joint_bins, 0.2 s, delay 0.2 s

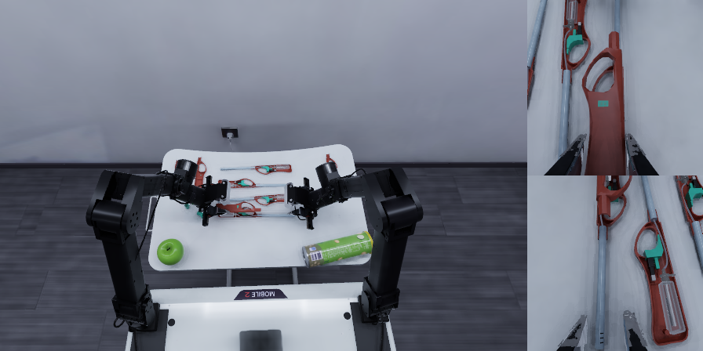R joints 14 113 52 -11 -42 -69, 316 -111 45, 4 70 -71, 100 -4 1, 28. L joints -14 118 60 -19 43 73, 329 101 54, -2 -71 -70, -100 3 0, 29. Camera -96 -13 996, 50 -1 -87, -4 -100 -1

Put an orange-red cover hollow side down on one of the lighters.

128 128 128 127 128 128 80 128 128 128 128 127 128 47
